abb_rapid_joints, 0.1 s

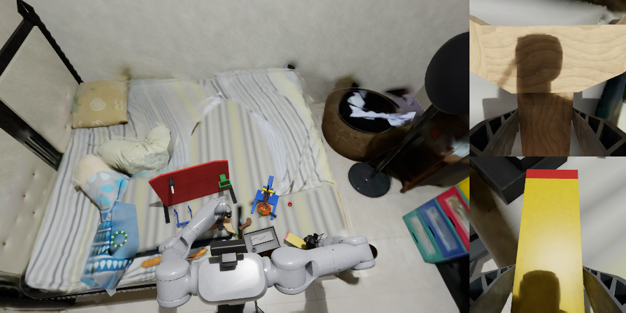R joints -51 -11 -26 -75 47 -26 15, 191 -413 57, 31 40 -86, 81 -58 2, 53. L joints 58 -75 -31 -68 42 47 -74, 363 63 64, -4 2 -100, -100 -9 4, 44. Camera -106 -20 1524, 55 -4 -84, -10 -99 -2
T_ROB_R: MoveAbsJ [-51.3,-11.1,-25.9,-74.8,47.4,-26.2,14.8], vmax, fine, tool0;
T_ROB_R: g_MoveTo 53.0;
T_ROB_L: MoveAbsJ [58.1,-75.1,-31.1,-68.1,41.8,47.1,-74.3], vmax, fine, tool0;
T_ROB_L: g_MoveTo 44.1;

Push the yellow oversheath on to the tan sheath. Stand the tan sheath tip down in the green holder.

T_ROB_R: MoveAbsJ [-50.9,-5.0,-25.9,-87.4,44.9,-24.0,5.1], vmax, fine, tool0;
T_ROB_R: g_MoveTo 12.8;
T_ROB_L: MoveAbsJ [58.2,-68.5,-34.9,-75.3,37.5,44.9,-79.1], vmax, fine, tool0;
T_ROB_L: g_MoveTo 0.0;
